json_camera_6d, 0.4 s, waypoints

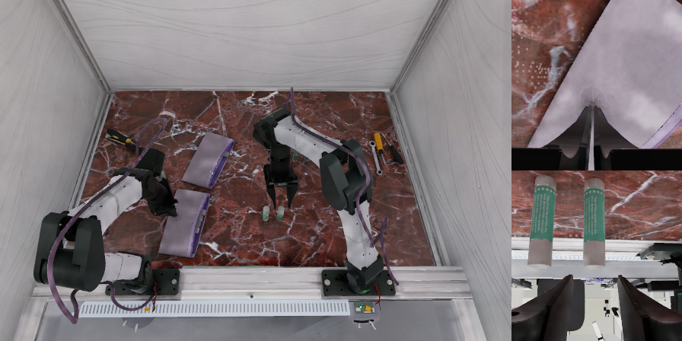R 76 93 924, 4 82 57, 100 -8 5, 36. L -256 126 970, 11 30 95, 91 -40 3, 0. Camera 941, 1 -50 -86
{"right": {"position": [0.076, 0.093, 0.924], "rotation": [-0.089, -0.561, 0.823, 0.995, -0.081, 0.052], "gripper": 0.036}, "left": {"position": [-0.256, 0.126, 0.970], "rotation": [-0.390, -0.865, 0.316, 0.915, -0.403, 0.026], "gripper": 0.000}}

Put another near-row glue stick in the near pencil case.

{"right": {"position": [0.074, 0.107, 0.948], "rotation": [-0.089, -0.588, 0.804, 0.996, -0.066, 0.061], "gripper": 0.036}, "left": {"position": [-0.258, 0.142, 0.976], "rotation": [-0.388, -0.854, 0.346, 0.916, -0.399, 0.041], "gripper": 0.000}}
